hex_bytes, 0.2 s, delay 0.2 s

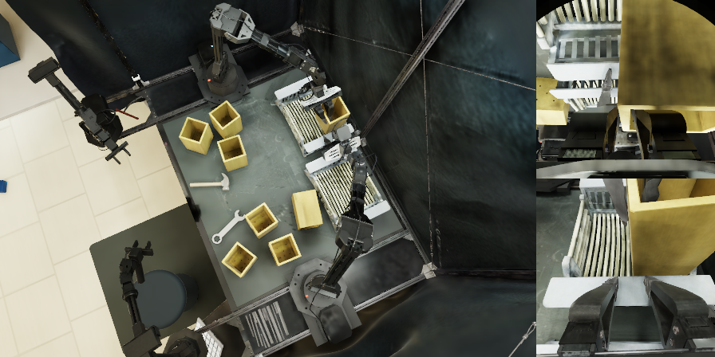R 243 1327 505, -37 53 76, 90 -1 44, 30. L 225 1258 541, 33 76 -57, 89 -5 45, 8. Camera 1426, 0 97 24, 100 0 0

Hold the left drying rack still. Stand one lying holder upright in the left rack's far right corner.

8078057F980080080070681A8038198027FA7EBFFF
